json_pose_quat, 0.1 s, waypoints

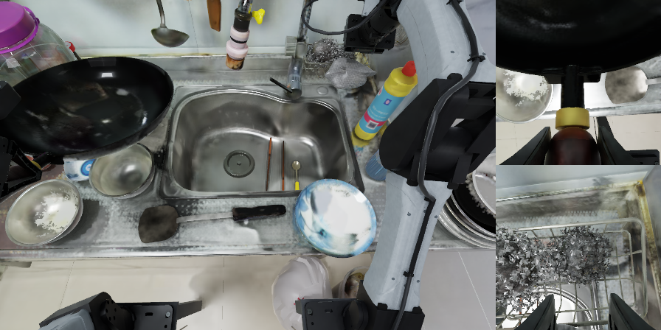R 588 -291 368, 55 -5 -83, -10 -100 -1, 36. L 203 292 463, 33 3 -94, -7 -100 -5, 31. Camera 54 -16 754, 47 -1 -88, -2 -100 0
{"right": {"position": [0.588, -0.291, 0.368], "rotation": [0.011, 0.956, -0.047, 0.290], "gripper": 0.036}, "left": {"position": [0.203, 0.292, 0.463], "rotation": [0.019, -0.985, 0.037, -0.168], "gripper": 0.031}}

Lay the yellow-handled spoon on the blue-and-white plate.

{"right": {"position": [0.507, -0.248, 0.400], "rotation": [0.056, 0.975, -0.048, 0.208], "gripper": 0.023}, "left": {"position": [0.203, 0.291, 0.462], "rotation": [0.021, -0.985, 0.036, -0.168], "gripper": 0.000}}
